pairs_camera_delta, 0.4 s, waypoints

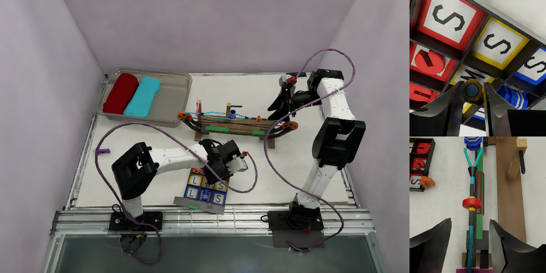R 257 -94 899, -91 14 39, 13 -81 58, 43. L 31 172 944, 21 44 88, 30 82 -48, 21. Camera 944, -2 -50 -86

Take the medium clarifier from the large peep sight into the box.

R: position x=+0 y=+0 z=+0 grip=+1 | L: position x=-5 y=+6 z=+9 rotation rx=-0.7 ry=-1.0 rz=+0.6 grip=-10
